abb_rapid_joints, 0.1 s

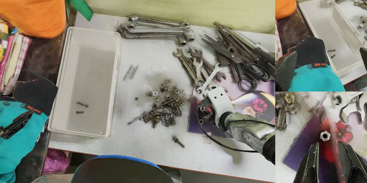R joints -71 -85 103 -16 87 17 -2, 254 -209 40, 39 24 -89, 54 -84 0, 24. L joints 49 64 104 -34 -71 77 -55, 158 279 263, 74 -33 -59, -37 -93 5, 82. Camera 98 -2 722, 26 4 -96, 14 -99 0
T_ROB_R: MoveAbsJ [-70.6,-85.1,102.8,-15.8,87.1,17.1,-2.2], vmax, fine, tool0;
T_ROB_R: g_MoveTo 23.9;
T_ROB_L: MoveAbsJ [49.0,63.8,104.3,-34.3,-70.5,77.4,-55.0], vmax, fine, tool0;
T_ROB_L: g_MoveTo 82.2;

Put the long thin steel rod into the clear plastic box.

T_ROB_R: MoveAbsJ [-73.9,-89.0,101.8,-19.0,88.6,20.8,-0.8], vmax, fine, tool0;
T_ROB_R: g_MoveTo 23.6;
